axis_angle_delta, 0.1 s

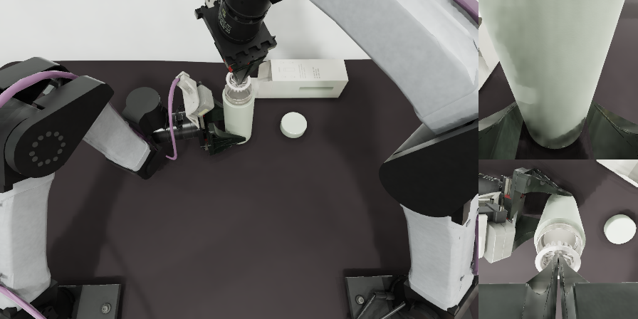R 359 -11 196, 29 18 -94, 48 -87 -2, 1. L 354 -14 36, 18 -98 -2, -98 -18 2, 60. Camera 54 0 549, 39 -3 -92, -3 -100 2

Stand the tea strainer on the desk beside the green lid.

right position: 0.0 0.0 0.6; rotation: 0.68 -0.51 0.53 0.9; gripper: 0.0
left rotation: 0.45 0.89 -0.07 0.1; gripper: 1.9
